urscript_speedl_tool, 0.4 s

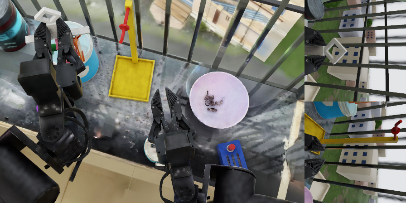R 26 755 243, -16 28 95, 98 -4 18, 15. L -195 597 336, -18 18 97, 98 0 18, 18. Camera 891, 0 96 29, 100 0 0

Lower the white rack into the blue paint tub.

speedl(in_tool([0.000, 0.000, 0.000, 0.00, 0.00, 0.00]), a=5) # right
rq_move(219) # right
speedl(in_tool([0.006, -0.011, 0.026, 0.04, -0.01, 0.01]), a=5) # left
rq_move(255) # left
